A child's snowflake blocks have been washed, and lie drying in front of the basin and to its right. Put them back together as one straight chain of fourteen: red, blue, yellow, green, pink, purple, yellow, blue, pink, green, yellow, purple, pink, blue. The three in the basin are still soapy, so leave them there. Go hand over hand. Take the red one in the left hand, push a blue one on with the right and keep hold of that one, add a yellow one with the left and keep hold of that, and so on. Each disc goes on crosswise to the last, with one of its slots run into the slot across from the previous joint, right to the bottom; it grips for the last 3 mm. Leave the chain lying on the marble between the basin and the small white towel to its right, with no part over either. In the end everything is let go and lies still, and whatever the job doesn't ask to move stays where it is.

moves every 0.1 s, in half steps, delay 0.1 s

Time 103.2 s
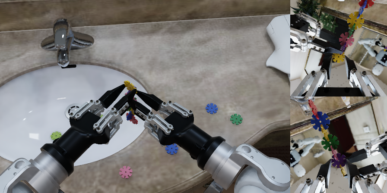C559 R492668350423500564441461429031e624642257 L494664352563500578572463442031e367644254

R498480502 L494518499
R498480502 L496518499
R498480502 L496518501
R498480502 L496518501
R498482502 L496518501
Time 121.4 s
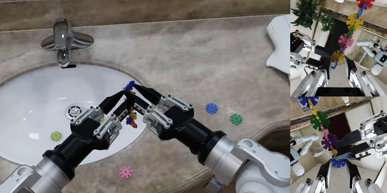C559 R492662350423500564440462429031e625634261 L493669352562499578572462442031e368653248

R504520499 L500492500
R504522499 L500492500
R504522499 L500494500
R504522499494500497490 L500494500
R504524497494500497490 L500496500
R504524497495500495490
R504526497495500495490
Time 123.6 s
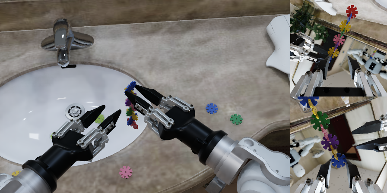C559 R493663350423502564441461430031e625634261 L483674345556524579580458457044e362644242

R511500507 L477594493457488521500e510514515
R513500508 L487594490459490521500e517524526
R515498508 L496596485457492521500
R515498510 L498596484457492521500
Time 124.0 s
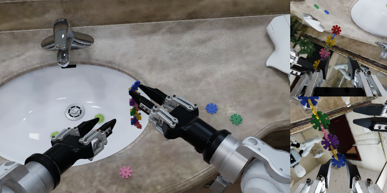C559 R495665351423502564441461430031e625635259 L481686345547547575587458472044e365646246

R515498510 L502590486459490521500
R517500510 L506592483459490521500
R517500510 L510588481459492521500
R519498512 L509590481459492523500
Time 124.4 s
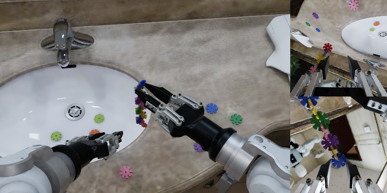C559 R497666353423502564441461430031e626634259 L484698343535570563592463490044e373651259

R517498512 L506586483459492523500
R517498512 L505588480459492521500
R517498510 L500590482459490523500e565514559
R517498510e501508490 L496592481457492523500
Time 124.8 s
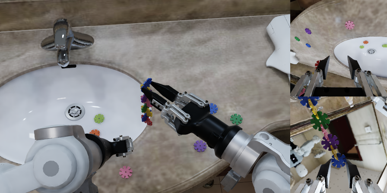C559 R501667355423502564441461430031e626634258 L488712341521589541596474507044e387655275

R515498510e501510490 L494588485459492523500
R513500508 L488588486459492523500
R507498505 L488566486474496517500e531466542
R507496505 L481560491478496515500e523454539
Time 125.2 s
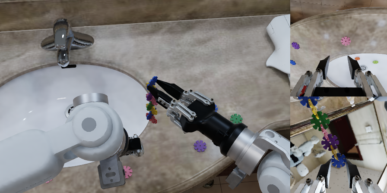C559 R503668356423502564441461430031e626635256 L490722339511597522597485517044e399655284

R505496505 L477560489474496517500
R507496505 L479562487474496517500
R504496502 L479548487482498514500e521474523
R504494502 L480542485487500510500e511462522
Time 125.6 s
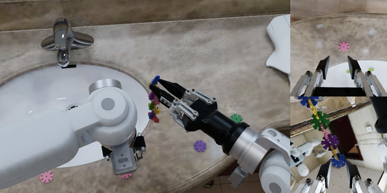C559 R504668357423502564440461430031e626634256 L490728339504599509597494522044e405650290

R502494502 L477538491489502509500
R502494502 L477542487489502509500
R502492502 L482540484491502509500e510476513
R502492500 L482540482489502507500e512468518
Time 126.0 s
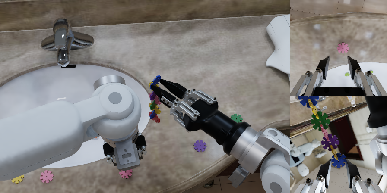C559 R505669357423502564440461430031e626634256 L490732339502600506597497523044e407645294

R502494502 L477536489491502509500
R502498502 L477538489491500509500
L482532482491502507500e511482509
L478528481491502505500e503480508
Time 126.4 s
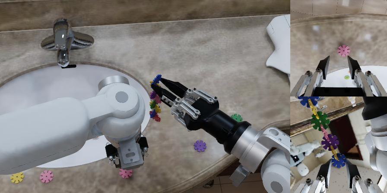C559 R505668357423501564441461430031e626634256 L491735339501600502597498524044e409640296

L475520489495502507500
L478522485495502505500
L480522483493502505500
L480522483493502505500
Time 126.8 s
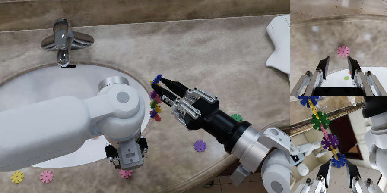C559 R505668357423501564441461430031e626634256 L490736339500600502597499524044e410638297

L485516490496502503500
L493508493
L494504497
L496504498
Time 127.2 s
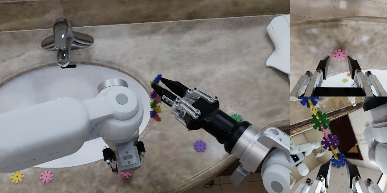C559 R505668357423501564441461429031e626634256 L488737338499600500597501523044e409638297

L498502498
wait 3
L500506500
L500510500
L500512500
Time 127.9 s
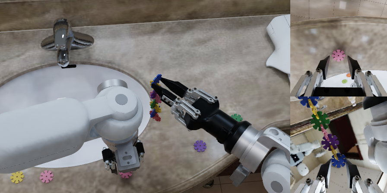C559 R505668357423501564441461429031e626634256 L488738337499600500597501523044e410638297

L502508500e509478509
L504504501e509476509
hold
hold
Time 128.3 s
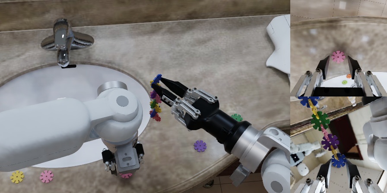C559 R505668357423501564441461429031e626634256 L487739337499600500597502523044e410636298

hold
hold
L502502502500500500473
L502502502500500500473
L502502500500500500481
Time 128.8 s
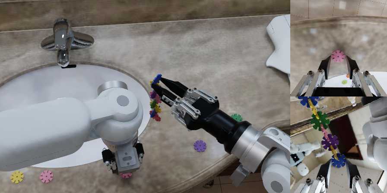C559 R505668357423501564441461429031e626634256 L487739338498600500597502523031e410635298

L502502498500500500488
L502502498500500500488
L502502498500500500488
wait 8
L502498498
L502496498
L502476498509502495490
L502456500519506492490
L502436500526508487490e444454483
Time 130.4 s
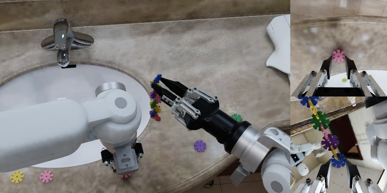C559 R505668357423501564441461429031e626634256 L486736338500600506598498522031e406633296

L506426497530512486490e437454476
L496422499532512486490
L499426492530512484490
L497424496532512484490
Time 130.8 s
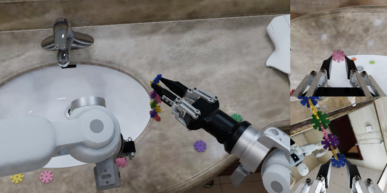C559 R505668357423501564441461429031e626634256 L485721340511595528598484514031e393626290

L499424496532512484490
L495426495530512486490
L491426495530510486490
L490426497530510486490e440502436
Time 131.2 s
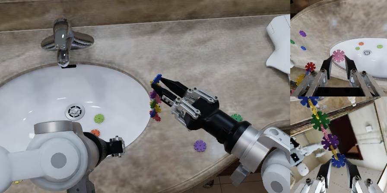C559 R505668357423501564441461429031e626634256 L484708341522586546596474503031e381623281

L490428497530512486490e440506430
L492428497530512484490
L490428497532510484490
L488430496530508486490
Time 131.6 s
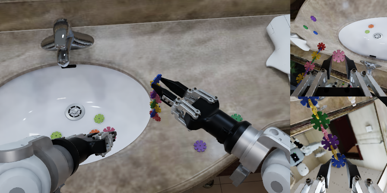C559 R505668357423501564441461429031e626635256 L480691343536567565592464486031e368623265

Re499510494 L489432494530510486490
Re499510494 L488428498530510486490
L484432498530510486490
R493502493 L488428500532510484490e475508428
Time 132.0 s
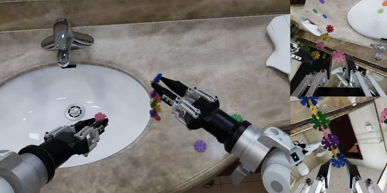C559 R505668358423501564441461430031e626635256 L478678343546550574587460473031e361622252

R485500490 L490432501530508486490
R474498485 L499428508530508486490
R470498482 L507428511530510486490
R466498480 L525444521530508486490
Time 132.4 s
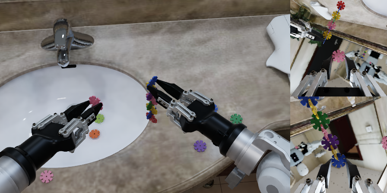C559 R502668356423501564440462430031e626636256 L478663344555527579581459457031e358623242

R464500479 L541460527530508486490
R476500485 L532484514517506492490
R482500486 L524502515511502495490e515530528
R485502488 L534500517513504494490e519538537
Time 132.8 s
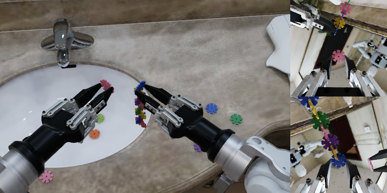C559 R497668353423501564440462430031e625638258 L485655348561507579575462446031e360627248

R481500488 L534504517511504493490
R485500490e497518496 L524502515511502495490
R489500493e497518494 L517506510506500499490
R493500495 L511514507
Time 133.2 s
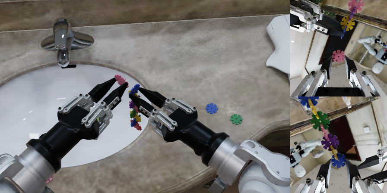C559 R494668351423501564441461429031e624640258 L490656351563500578573463442031e363633254

R495500495 L510512503
R495500495 L508512503e506524501
R494500497 L507512505e506528497
R494498497 L507510505
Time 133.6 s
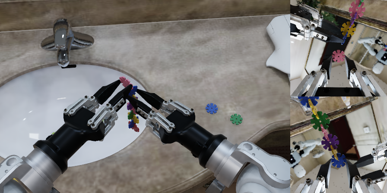C559 R493668351423501564441461429031e624641258 L492659352562501578573463442031e365635255

R495500495 L510508503
R497500496 L504502502
hold
hold
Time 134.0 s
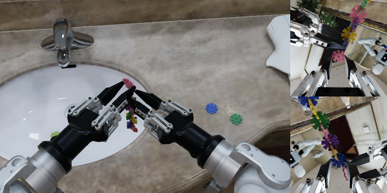C559 R492668350423501564441461429031e624641258 L493660352562501578573463442031e366638256

hold
hold
hold
hold
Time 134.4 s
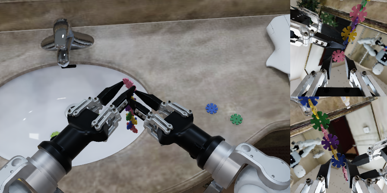C559 R492668350423501564441461429031e624642258 L493660352562501578573463442031e366638256

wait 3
L502504500500504500490
L502510500500506500490
L498516504
L500520502
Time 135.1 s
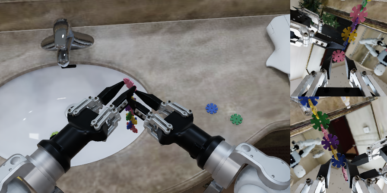C559 R492668350423501564441461429031e624642258 L493661352564500577571463440031e366638256

R500496500502500500490 L502522498
R500492502 L502520496498502500490e501520490
R500492500 L500516498e500520488
R500486500503500504490 L498518498496500503490
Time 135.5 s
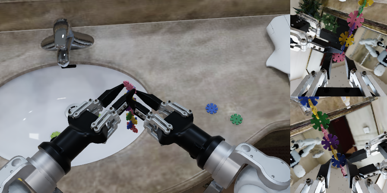C559 R492668350423501564440462429031e624642258 L493663352565499576571463440031e366640255

R500480502505500505490 L498524498493500505490
R500480502 L498524498494500503490
R500482502 L498522498
R500482502 L498520498
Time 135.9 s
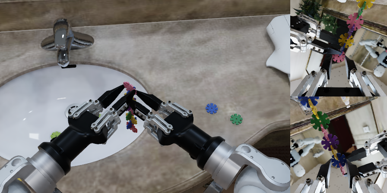C559 R492668350423500564441462429031e624642258 L493664352565501576571463440031e366640255

R500482502 L498520498
R500482502 L498520498
R500484502 L498522498
R500486502 L498522498
R500486502 L498524498
R500488502 L496524498
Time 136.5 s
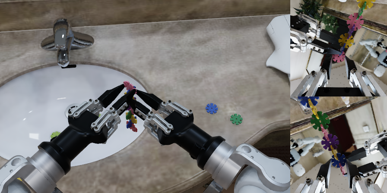C559 R492667350423499564441462429031e624642258 L493663352565500576571463440031e366640255

R500492502 L496526498496500503490
R500494502 L496528498496500503490
R500496500 L498530498493500505490
L498532498493498505490
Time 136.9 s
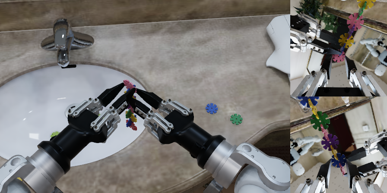C559 R492666350423499564441462429031e624642258 L493662352565499576570463439031e366640255

L496532498493498505490
L496534498494500503490
L496534498494500503490
L496534498491500505490
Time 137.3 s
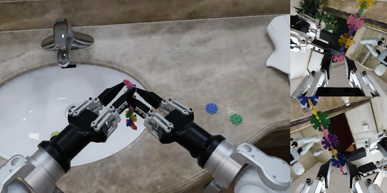C559 R492666350423499564441462429031e624642258 L493662352565499576571463439031e366640255

L496534498491500505490
L496534498493500505490
L496534498493498505490
L496534498493498505490
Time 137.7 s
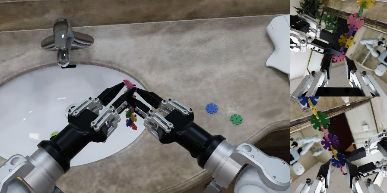C559 R492666350423498564441462429031e624642258 L493662352565499576571464439031e366640255

L496536498492500503490
L498536498492500503490
L496536498493500505490
L496536498493498505490
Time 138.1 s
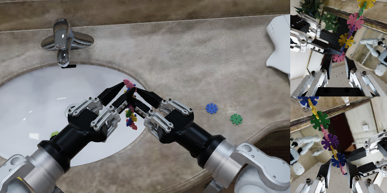C559 R492665350423498564441462429031e624642258 L493662352565499576570463439031e366640255

L496536498493498505490
R500512500496500498504 L498526500494500501490
R500522500495500495500 L500514500496500499490
R500520500496500498514 L500514500
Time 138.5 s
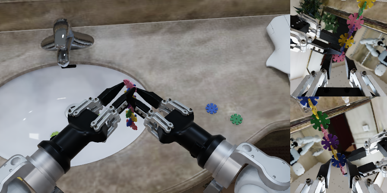C559 R492666350423499564441462429031e624641258 L493662352565499576570463439031e366640255

R500518498496500498513 L500514500
R514522486496500498510 L500514498
R530528474 L502510498e501514492
R545544467483506494500 L502510498e501516492
